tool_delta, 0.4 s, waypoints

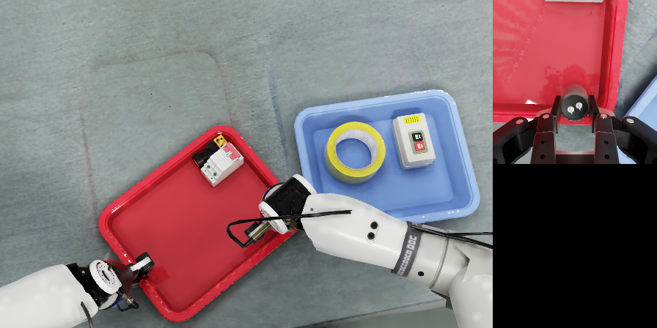R 48 1094 202, -9 99 9, 76 1 65, 33. L -197 1131 95, 21 97 15, 79 -26 56, 18. Camera 1159, 0 96 26, 100 0 0

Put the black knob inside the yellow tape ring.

R504580456500501500467 L500499500500499503482
